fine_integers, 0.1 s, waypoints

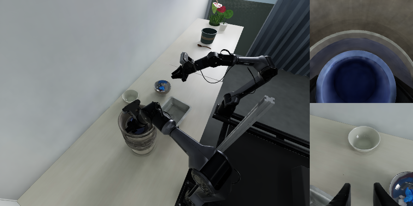R 357 -171 316, 77 27 -58, 33 -94 1, 21. L 382 181 241, 44 -14 -89, -30 -95 0, 66. Camera 120 447 837, 33 -55 -77, -86 -51 0
35679,-17078,31613,-26336,-4601,-13515,2129,38196,18088,24098,29495,-4490,7252,6601

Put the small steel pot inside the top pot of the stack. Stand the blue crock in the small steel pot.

35767,-17416,31557,-26364,-4565,-13446,2178,37987,18297,23270,29604,-4372,7013,2574
